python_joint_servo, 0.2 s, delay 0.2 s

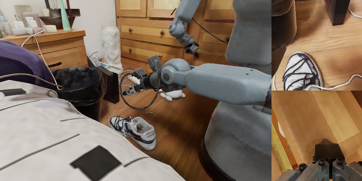R joints 43 68 -139 91 17 9 -66, 292 -446 266, -44 -58 -69, 41 56 -72, 0. L joints 93 -70 -26 -116 -17 28 -4, 415 216 222, 80 -11 -59, -14 -99 0, 101. Camera 8 694 580, 54 -69 -49, -79 -62 0
right.servo_j([0.750, 1.183, -2.423, 1.580, 0.302, 0.150, -1.159])
right.gripper.move(0.000)
left.servo_j([1.624, -1.226, -0.461, -2.016, -0.289, 0.489, -0.073])
left.gripper.move(0.101)

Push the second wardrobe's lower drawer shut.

right.servo_j([0.757, 1.154, -2.457, 1.564, 0.272, 0.175, -1.144])
